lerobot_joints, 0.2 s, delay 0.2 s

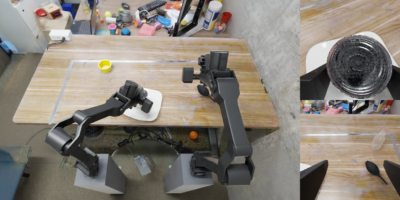R joints 1 69 75 -44 1 1, 353 -243 293, 79 0 -62, 0 -100 0, 86. L joints -33 90 46 1 0 0, 348 23 88, 62 -40 -67, -54 -84 0, 63. Camera -139 -5 862, 52 -2 -86, -1 -100 2
{"right_j1.pos": 1.2, "right_j2.pos": 69.4, "right_j3.pos": 75.0, "right_j4.pos": -43.9, "right_j5.pos": 0.9, "right_j6.pos": 1.2, "right_grip.pos": 100, "left_j1.pos": -33.4, "left_j2.pos": 89.6, "left_j3.pos": 46.3, "left_j4.pos": 1.2, "left_j5.pos": -0.1, "left_j6.pos": -0.3, "left_grip.pos": 73}

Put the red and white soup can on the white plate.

{"right_j1.pos": 1.2, "right_j2.pos": 69.4, "right_j3.pos": 75.0, "right_j4.pos": -43.9, "right_j5.pos": 0.9, "right_j6.pos": 1.2, "right_grip.pos": 100, "left_j1.pos": -33.3, "left_j2.pos": 90.7, "left_j3.pos": 45.3, "left_j4.pos": 3.1, "left_j5.pos": 0.2, "left_j6.pos": -0.2, "left_grip.pos": 26}
